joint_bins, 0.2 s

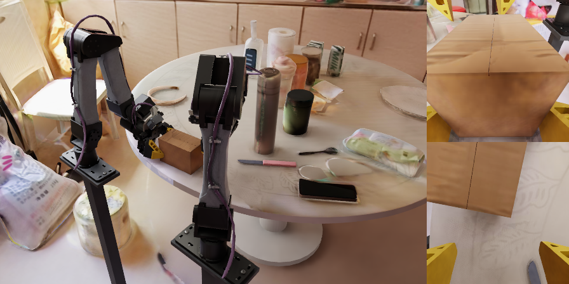R joints 32 100 71 -56 -19 -76, 251 -40 84, -11 32 -94, 95 32 0, 77. L joints 2 101 18 13 75 69, 202 106 34, 12 -96 -24, -99 -12 2, 72. Camera -427 -637 730, 61 54 -57, 66 -75 0

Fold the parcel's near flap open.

128 128 128 128 128 128 208 129 129 128 127 129 131 154
